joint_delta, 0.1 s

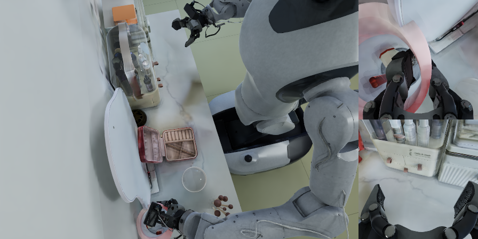R joints -144 -85 127 -130 -65 -37 -1, 248 -345 188, 93 24 -28, 25 -97 -2, 121. L joints 77 -44 -82 -88 45 -31 -38, 489 341 116, 60 -41 -68, -56 -83 0, 14. Camera 401 309 961, -8 -32 -94, -97 24 0

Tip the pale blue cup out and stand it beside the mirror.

L500500501499500502499486
